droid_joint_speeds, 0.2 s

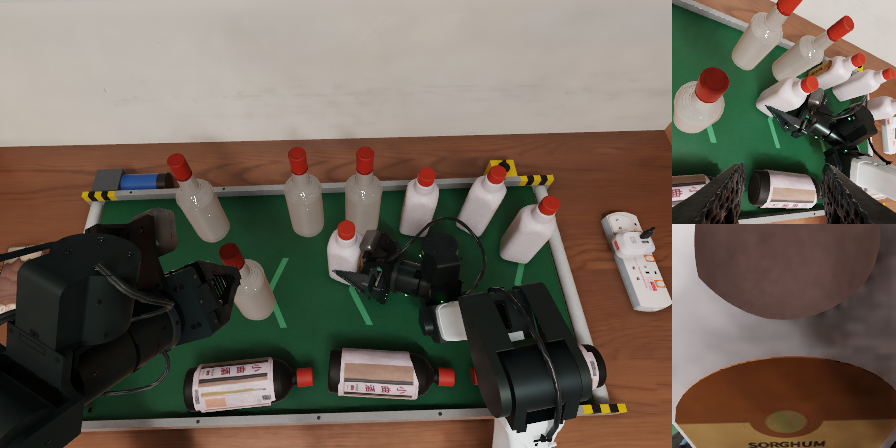R joints 10 121 47 54 -56 -18, 413 -42 86, 39 90 -21, 92 -40 2, 55. L joints -29 68 92 -67 2 -43, 261 104 378, 65 -36 -67, 5 -86 51, 44. Camera 78 -37 843, 48 1 -88, -1 -100 -2

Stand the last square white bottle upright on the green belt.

[0.00, 0.01, 0.01, 0.01, -0.01, 0.01, 0.86, 0.00, 0.00, 0.00, 0.00, 0.00, 0.00, 0.54]
